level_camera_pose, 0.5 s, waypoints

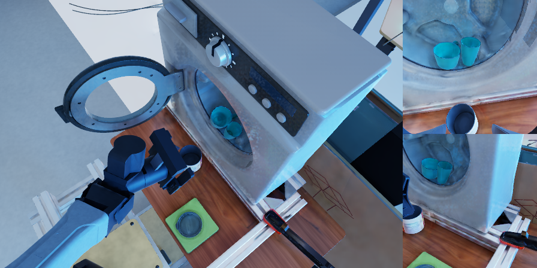R -47 675 269, 71 45 53, 52 17 -84, 66. Camera 791, 0 89 46, 100 0 0
R488669317571545553552517416066

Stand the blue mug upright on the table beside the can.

R492659331579537548540527413064
